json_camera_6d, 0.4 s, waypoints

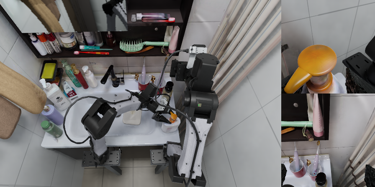R 183 -121 619, 7 -59 80, 100 6 -4, 94. L 162 134 836, 83 56 0, -50 74 -45, 49. Camera 946, -1 -53 -85
{"right": {"position": [0.183, -0.121, 0.619], "rotation": [0.020, -0.804, -0.595, 0.998, 0.055, -0.041], "gripper": 0.094}, "left": {"position": [0.162, 0.134, 0.836], "rotation": [0.252, -0.369, -0.895, -0.499, 0.742, -0.447], "gripper": 0.049}}

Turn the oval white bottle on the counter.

{"right": {"position": [0.183, -0.121, 0.619], "rotation": [0.020, -0.803, -0.596, 0.998, 0.055, -0.040], "gripper": 0.094}, "left": {"position": [0.169, 0.139, 0.845], "rotation": [0.268, -0.357, -0.895, -0.470, 0.763, -0.445], "gripper": 0.050}}
